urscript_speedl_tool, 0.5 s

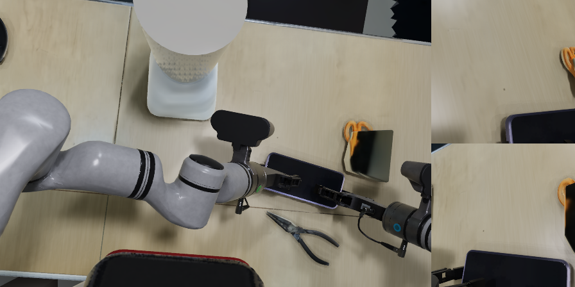R 314 800 4, -40 87 30, 88 46 -14, 66. L 201 805 42, 52 85 9, 82 -47 -33, 66. Camera 848, 10 99 12, 100 -10 0

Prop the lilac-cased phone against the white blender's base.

speedl(in_tool([0.005, -0.055, 0.016, 0.02, -0.02, -0.05]), a=5) # right
rq_move(0) # right
speedl(in_tool([0.001, -0.038, -0.041, 0.02, 0.02, -0.04]), a=5) # left
rq_move(0) # left
